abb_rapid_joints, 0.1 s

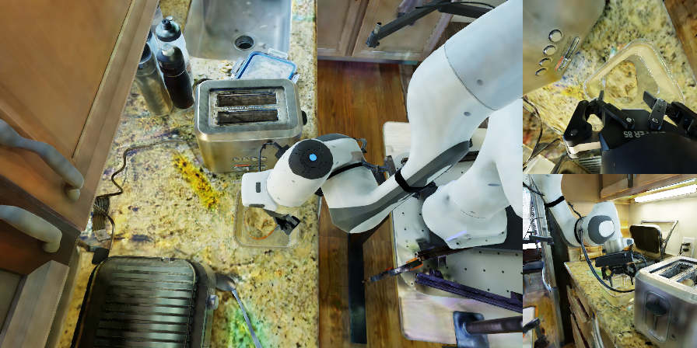R joints 0 5 8 -145 -18 162 -27, 507 72 54, 22 -6 -97, -76 62 -21, 88. Camera 494 360 850, 3 -45 -89, -100 -8 0
MoveAbsJ [-0.1,4.8,8.0,-144.7,-18.2,161.8,-27.3], vmax, fine, tool0;
g_MoveTo 88.3;

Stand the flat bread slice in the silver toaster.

MoveAbsJ [-0.1,7.5,7.3,-144.2,-20.1,164.4,-25.5], vmax, fine, tool0;
g_MoveTo 88.2;
